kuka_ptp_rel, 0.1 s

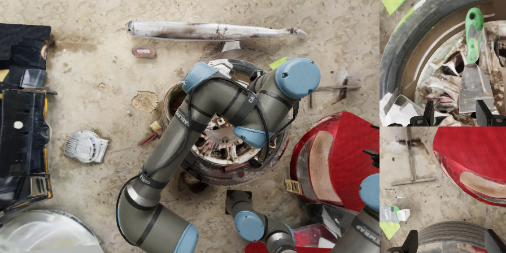R joints -111 -87 -86 -86 93 69, 439 -570 401, 18 -4 -98, -98 -1 -18, 78. L joints -120 -124 -45 -100 91 55, 564 -197 333, 0 -2 -100, -100 -9 1, 52. Camera 479 -12 990, -7 4 -100, 7 -100 -4

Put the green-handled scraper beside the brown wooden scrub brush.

R: GRIP(78.9)
L: PTP_REL {A1 -1.55, A2 -0.42, A3 -1.12, A4 1.41, A5 0.12, A6 -1.35}
L: GRIP(52.5)
